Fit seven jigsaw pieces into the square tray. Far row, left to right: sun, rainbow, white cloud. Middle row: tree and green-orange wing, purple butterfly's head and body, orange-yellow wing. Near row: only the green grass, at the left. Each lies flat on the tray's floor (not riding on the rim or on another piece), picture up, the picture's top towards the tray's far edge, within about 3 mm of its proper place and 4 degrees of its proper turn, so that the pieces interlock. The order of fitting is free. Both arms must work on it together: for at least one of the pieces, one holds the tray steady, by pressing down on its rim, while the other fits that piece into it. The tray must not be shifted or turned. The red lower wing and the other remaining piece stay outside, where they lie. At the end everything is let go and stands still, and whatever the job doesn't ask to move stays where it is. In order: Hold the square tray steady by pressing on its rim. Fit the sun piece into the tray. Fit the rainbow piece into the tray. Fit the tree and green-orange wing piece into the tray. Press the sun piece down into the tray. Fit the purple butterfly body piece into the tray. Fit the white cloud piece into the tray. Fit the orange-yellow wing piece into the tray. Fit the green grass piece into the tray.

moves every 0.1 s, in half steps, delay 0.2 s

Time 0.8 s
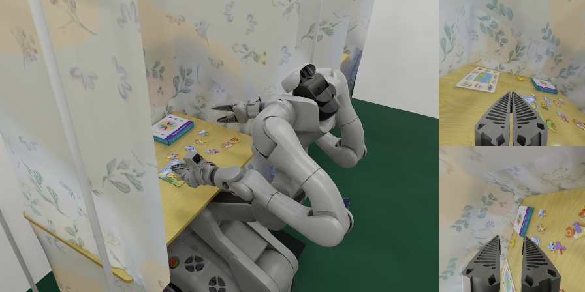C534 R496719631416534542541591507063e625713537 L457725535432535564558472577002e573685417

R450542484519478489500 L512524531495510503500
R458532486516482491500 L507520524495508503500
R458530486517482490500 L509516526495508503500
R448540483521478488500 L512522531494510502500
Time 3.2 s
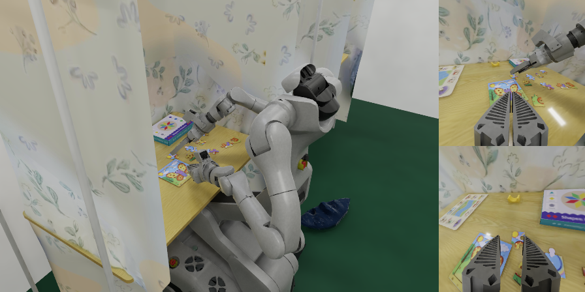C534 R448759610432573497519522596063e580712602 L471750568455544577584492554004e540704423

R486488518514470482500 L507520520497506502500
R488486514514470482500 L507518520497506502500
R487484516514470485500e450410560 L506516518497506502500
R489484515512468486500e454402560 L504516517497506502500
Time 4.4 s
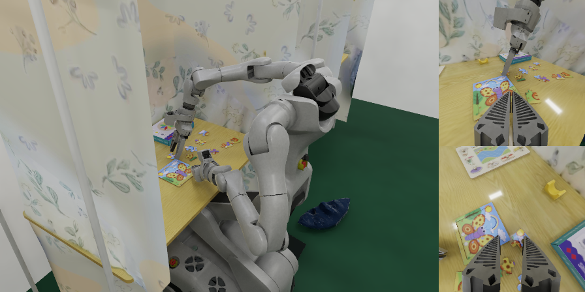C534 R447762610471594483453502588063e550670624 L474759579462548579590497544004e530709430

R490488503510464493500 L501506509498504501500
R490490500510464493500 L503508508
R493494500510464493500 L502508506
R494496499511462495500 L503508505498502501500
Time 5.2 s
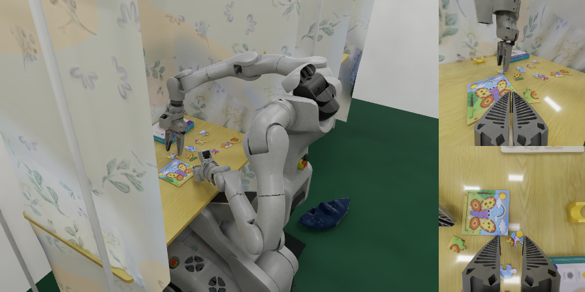C534 R447761612491599487416499554063e537661614 L475761581464549580591499541004e527710432

R499502498508478497500
R499502496502494499500
L502504499
R503504500
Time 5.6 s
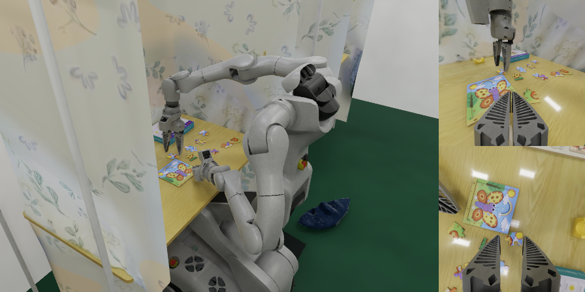C534 R447761612496600491407499536063e534662609 L475761582465549580591499541004e527710432

R503504500
hold
hold
hold
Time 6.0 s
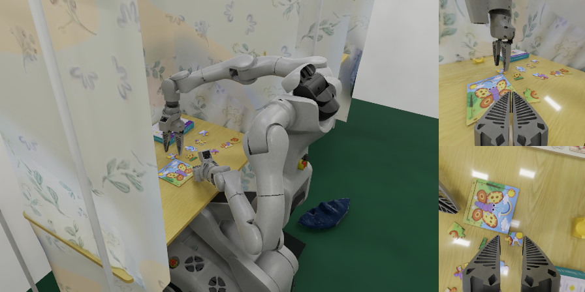C534 R447761612496600491407499536063e534662609 L475762581465549580591499541004e527710432

hold
L498508504
L497514507
L497512510
L497506510
L496504508
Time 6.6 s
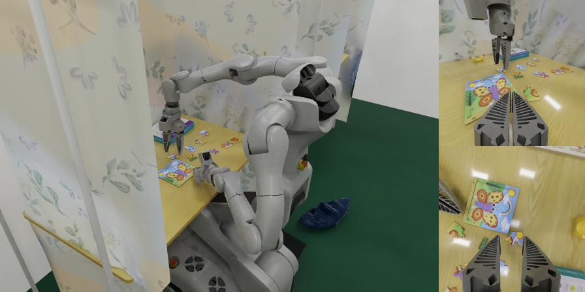C534 R447762612496600491407500536063e534662609 L475764582465550579591500540004e526710433

L497502507
L498504504
L498504504
L500502503
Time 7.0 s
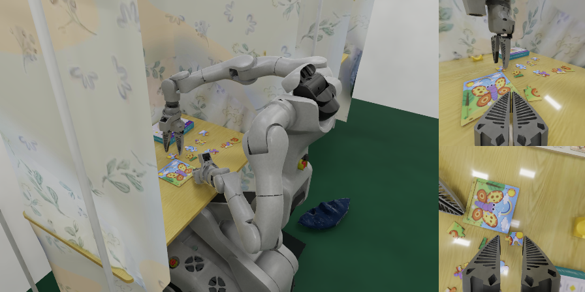C534 R447762612496600491407500536063e534662609 L475766583465550579591500540004e526711434

L498504501
hold
hold
hold
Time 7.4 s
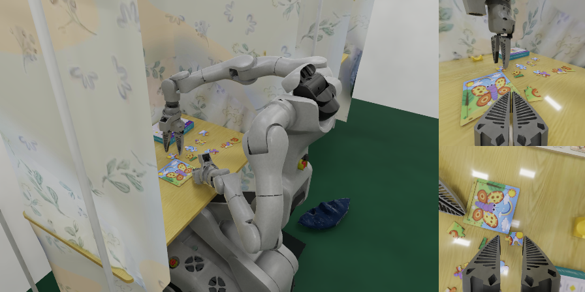C534 R447762612496600491407500536063e533662608 L475766583465549580591500540004e526711434

hold
R497514502e499510491
R491538509498498504500e499530481
R489544505497498507500e503534483
R496528501e503520493
R499510498
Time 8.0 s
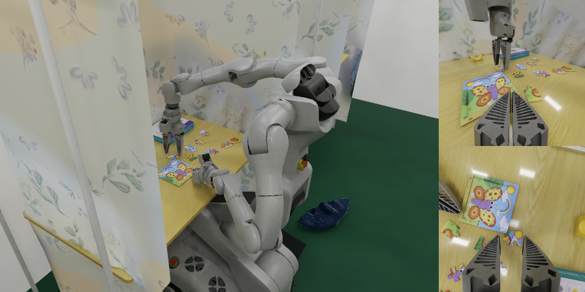C534 R446766613495600491406498535063e533665606 L475766583465549580591499540004e526711434

R496502501
hold
hold
hold
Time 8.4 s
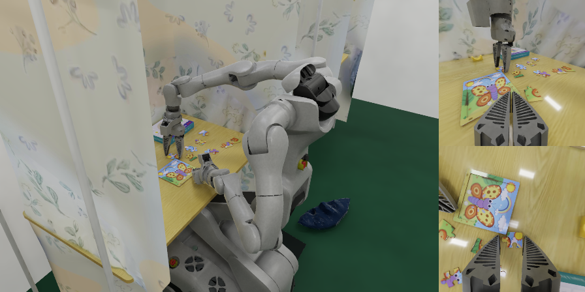C534 R446768614494599491406498535064e534667606 L475766583465549580591499540004e526711434

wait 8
R497500500498502501484
R497500500498502501485
R493500500500502503493
R494498499
R494498499
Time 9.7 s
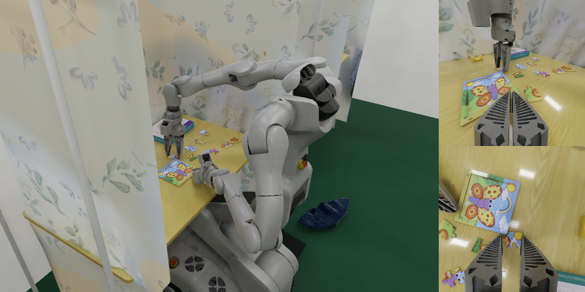C534 R447768614495599491407498535052e534667606 L475766583465549580591499540004e526711434

R494500499e498504494
R494480499e500486510
R502462499
R495464503
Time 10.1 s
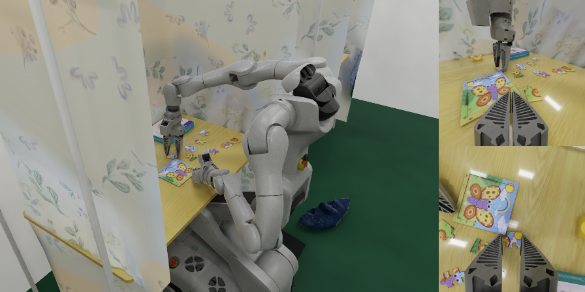C534 R446768613494599491407497535052e534666607 L475766583465549580591499540004e526711434

R496482505
R498494501
R498494501
R498494501
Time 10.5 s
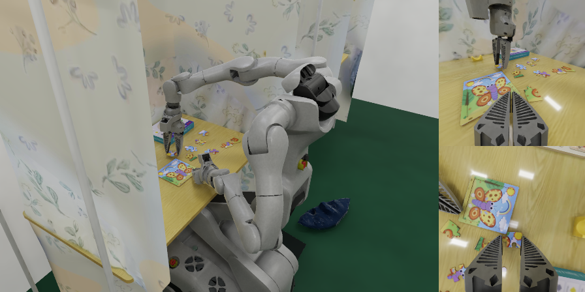C534 R446764613494599491407498535052e534664609 L475766583465549580591499540004e526711434

R497494502
R498496501
hold
hold
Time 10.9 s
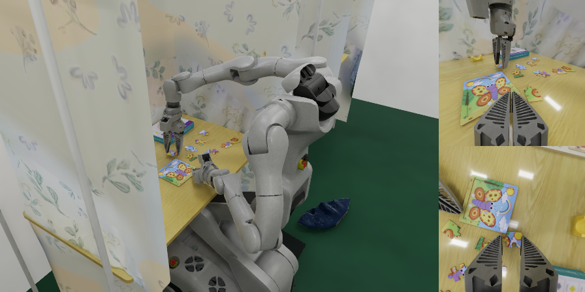C534 R446763613494599491407498536052e535663610 L475766583465549580591499540004e526711434

hold
hold
R493500490e496502491
R482502464498506501500e488504479
R472506426498514501500e481506467
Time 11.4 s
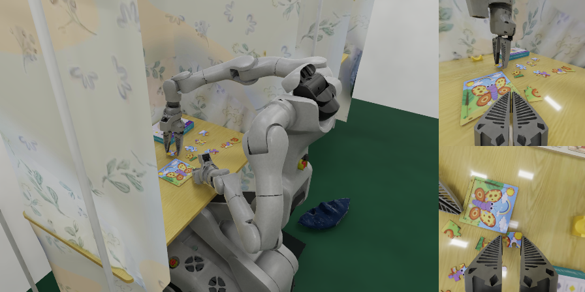C534 R446763613494599491407497536052e534663609 L475766583465549580591499540004e526711434

R471510400498518501500e479508456
R477508381498518501500e478510452
R490508379499518498500e480510451
R504510392502518496500e481510450
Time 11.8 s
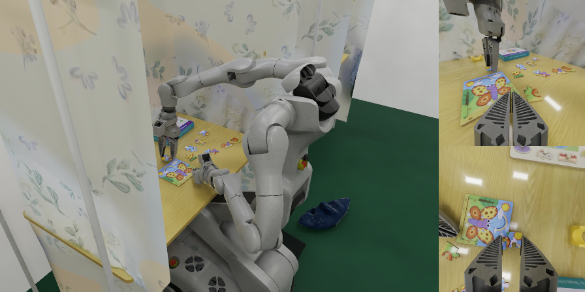C534 R440763600491599491411496546052e531664603 L475766583465549580591499540004e526711434

R508508408500514497500e486508456
R509506437499508496500e492506471
R508504473e497502485
R503502490
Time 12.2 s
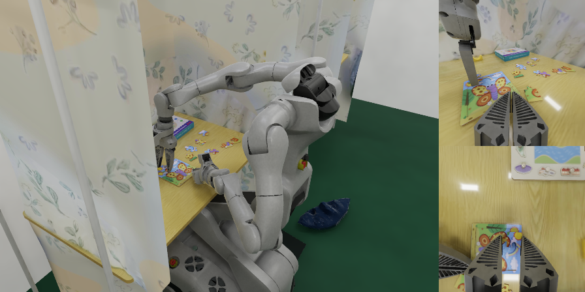C534 R440764581491599492418497556052e528665595 L475766583465549580591499540004e526711434

hold
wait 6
R500504500500498500500
R501508502
R501512502
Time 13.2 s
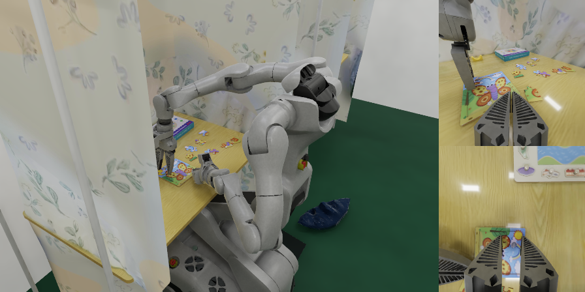C534 R440764579492599492418498557052e527665592 L475766583465549580591499540004e526711434

R501514502500498500500
R501512504
R500508500
R500506500
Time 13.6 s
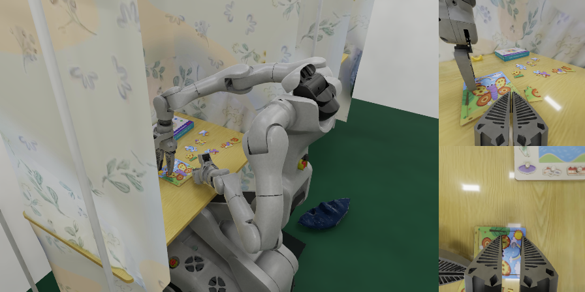C534 R440765579493599492418498557052e527666592 L475766583465549580591499540004e526711434

R498504501
R498504501
hold
hold
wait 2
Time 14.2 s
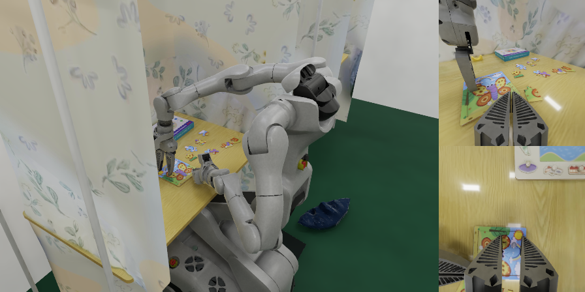C534 R441766580493599492417498556052e527666592 L475766583465549580591499540004e526711434

hold
R500500500501498502513
R500500500501498502513
R502498503500500500508
R500498503
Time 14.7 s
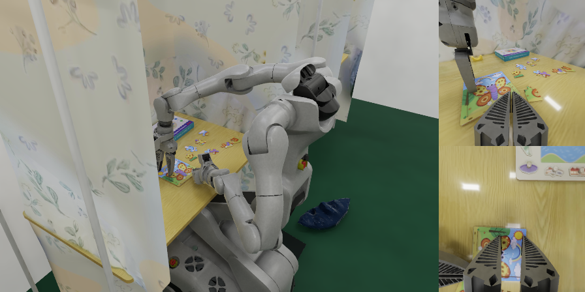C534 R440767579492599492417497555059e528666593 L475766583465549580591499540004e526711434

hold
hold
hold
hold
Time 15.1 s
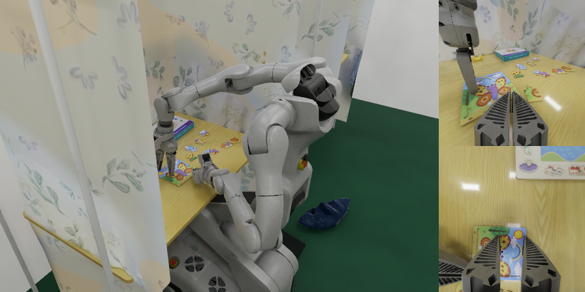C534 R441767580492599493417497555063e528666593 L475766583465549580591499540004e526711434

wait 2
R499496498
R499492498
R500466500
R502440499
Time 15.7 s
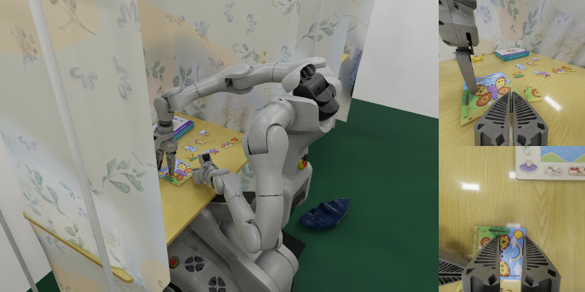C534 R440766580492599493417497555063e528665594 L475766583465549580591499540004e526711434

R498440501498502501486
R497454502498502501486
R498478501500500500494
R500492497
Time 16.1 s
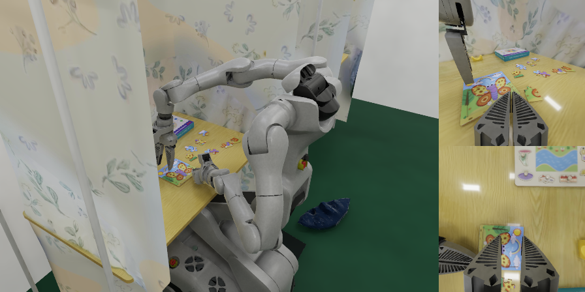C534 R441757580492599492417497556052e527661597 L475766583465549580591499540004e526711434

R502498496
hold
hold
hold
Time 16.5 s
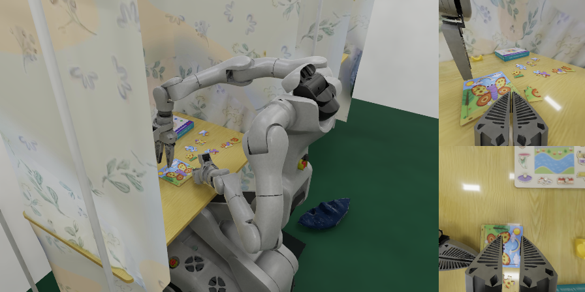C534 R441755580492599493417497555049e527659598 L475766583465549580591499540004e526711434

R499500498e498500497
R497502500497502500500e499500498
R497504502497506502500e501500502
R495508506497508502500e503498508
R497510510497510502500e503496508
R490510514498512504500e504496509
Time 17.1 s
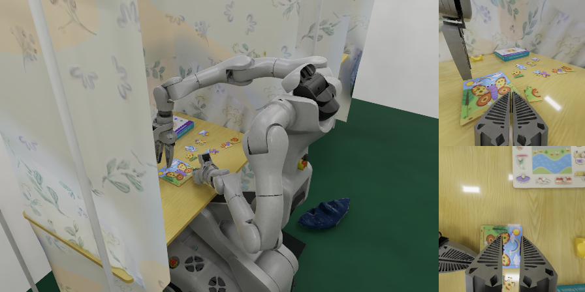C534 R440756580491599491418498558049e527659598 L475766583465549580591499540004e526711434

R493512517495516503500e504496512
R491512526495520503500e506496515
R490510534496522505500e507494517
R491512536496524505500e508492521
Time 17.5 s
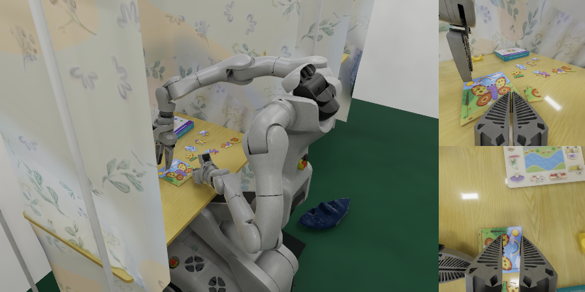C534 R439758581488598488425499566049e528658600 L475766583465549580591499540004e526711434

R495514541496528505500e508492521
R494510546496530505500e509492520
R500510552497530502500e509492520
R502510555498532501500e508492519
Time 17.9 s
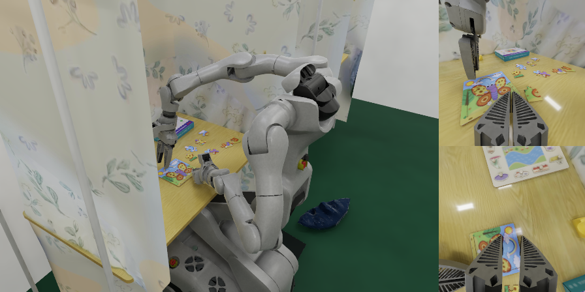C534 R437760587482597486438500579049e530657604 L475766583465549580591499540004e526711434

R501510560501536502500e509490520
R508508566500538500500e511490522
R511506568500536500500e512490524
R517506572502538499500e513488525
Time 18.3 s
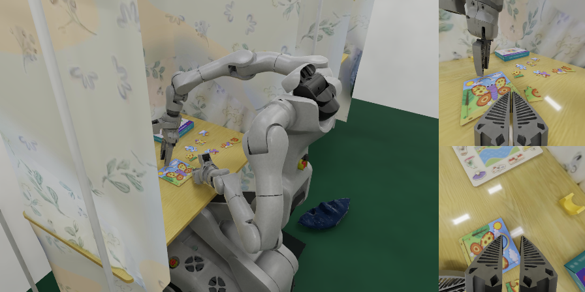C534 R438763596478597489459501591049e532655608 L475766583465549580591499540004e526711434

R523506570502538496500e513488522
R527502569502536496500e513490522
R530500567502536496500e516490526
R539502565503536493500e516490523
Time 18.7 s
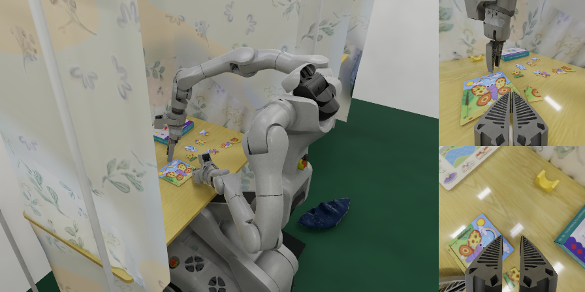C534 R442764608478597494485502599049e534653613 L475766583465549580591499540004e526711434

R541500561501534492500e513490518
R541498557501532492500e513490518
R541496554501530492500e513490518
R544496548501530492500e513490518
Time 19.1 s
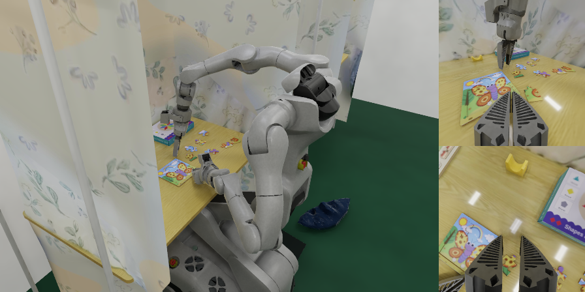C534 R450765619482598499510503599049e537651617 L475766583465549580591499540004e526711434

R541494544501528492500e514490517
R538494537501524492500e511492512
R535492532500520493500e510492510
R532494528500518493500e510494510
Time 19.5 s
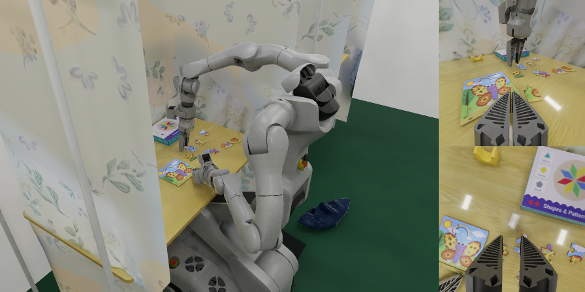C534 R459764627488599502530502595049e540650620 L475766583465549580591499540004e526711434

R527494525501516494500e507496507
R521494519501512494500e506496505
R516496516500508497500e502498503
R510498510e501498502
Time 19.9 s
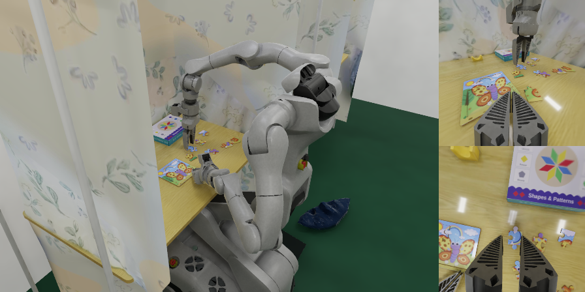C534 R465763631494600502542501591049e542648622 L475766583465549580591499540004e526711434

R502500503e500500500
R497498502
R496498501
R497500502
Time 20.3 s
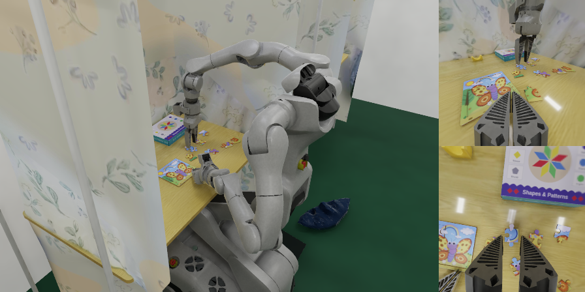C534 R467763632495600503544500590049e543648624 L475766583465549580591499540004e526711434

R497500502
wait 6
R500512500e494514492
R500536500e490530485
R504546499e488534484
